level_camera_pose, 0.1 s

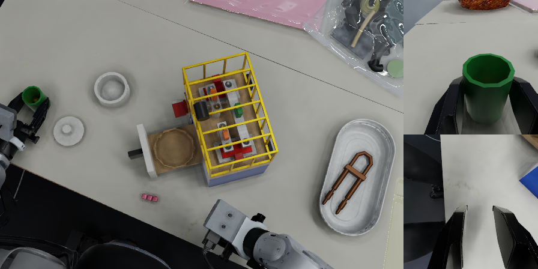R 29 884 66, -55 78 31, 49 0 87, 24. L -323 907 312, 40 18 90, 91 -1 -40, 38. Camera 940, 0 97 26, 100 0 0
R507721266445578531549500587024 L419727328540518590591499460038

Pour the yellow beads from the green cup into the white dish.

R511719266442574534551500586026 L419724328540517590592500460000
